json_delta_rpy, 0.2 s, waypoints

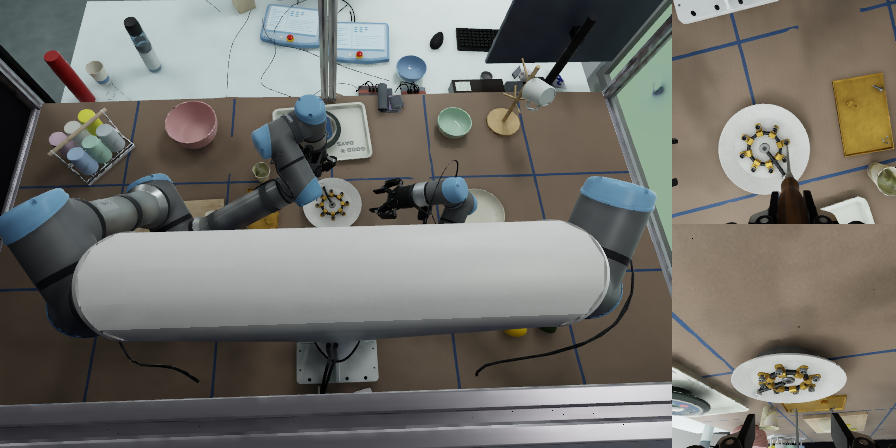R 436 -145 142, 21 73 -65, -96 27 0, 69. L 476 51 293, 0 0 -100, 25 97 0, 25. Camera -165 23 1438, 37 -2 -93, -4 -100 1

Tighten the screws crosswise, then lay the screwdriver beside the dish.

{"right": {"position": {"x": 0.0, "y": 0.1, "z": 0.2}, "rotation": {"roll": -0.1, "pitch": 0.0, "yaw": 0.0}}, "left": {"position": {"x": -0.2, "y": 0.0, "z": 1.8}, "rotation": {"roll": 0.0, "pitch": -0.1, "yaw": 31.9}, "grip": 0.00}}
